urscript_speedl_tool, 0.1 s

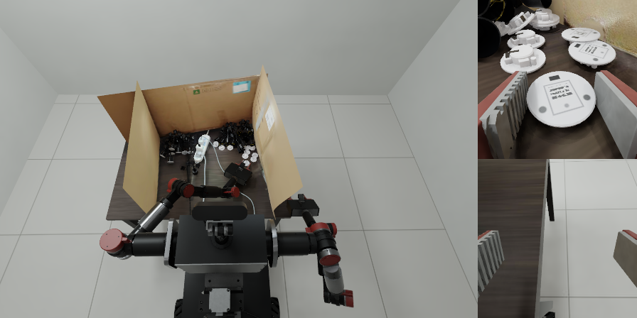R 341 1253 480, -5 63 77, 100 3 3, 70. L 72 1310 715, 44 36 82, 88 0 -47, 40. Camera 1324, 2 87 49, 100 -2 0

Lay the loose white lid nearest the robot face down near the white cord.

speedl(in_tool([0.000, 0.000, 0.000, 0.00, 0.00, 0.00]), a=5) # right
rq_move(0) # right
speedl(in_tool([-0.004, 0.006, -0.004, 0.00, 0.00, 0.00]), a=5) # left
rq_move(136) # left
